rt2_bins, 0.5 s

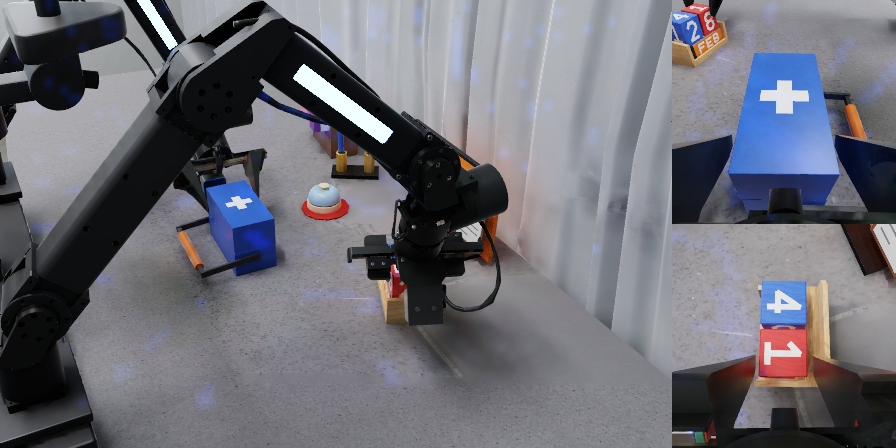R 471 -231 72, 22 46 -86, 91 -42 1, 50. L 336 72 74, -5 -87 -49, -100 6 1, 82. Camera 23 -833 611, 41 74 -53, 87 -49 0

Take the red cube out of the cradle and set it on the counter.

0 129 129 125 129 128 126 163 131 170 144 136 127 129 0
